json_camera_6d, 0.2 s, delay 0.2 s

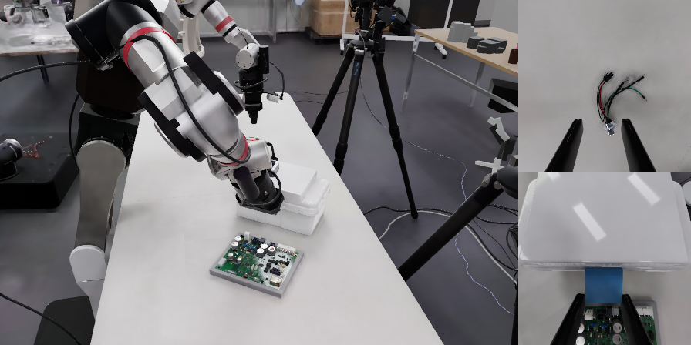R 14 96 1102, 22 50 84, 91 21 -36, 47. L -26 -210 1590, 4 86 52, 16 51 -85, 49. Camera 749, 0 -86 -51
{"right": {"position": [0.014, 0.096, 1.102], "rotation": [0.356, -0.842, 0.405, 0.908, 0.210, -0.363], "gripper": 0.047}, "left": {"position": [-0.026, -0.210, 1.590], "rotation": [0.986, -0.116, 0.122, 0.164, 0.506, -0.847], "gripper": 0.049}}

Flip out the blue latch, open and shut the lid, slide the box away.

{"right": {"position": [0.042, 0.092, 1.105], "rotation": [0.354, -0.844, 0.403, 0.906, 0.204, -0.370], "gripper": 0.037}, "left": {"position": [-0.026, -0.210, 1.590], "rotation": [0.986, -0.116, 0.122, 0.164, 0.506, -0.847], "gripper": 0.050}}
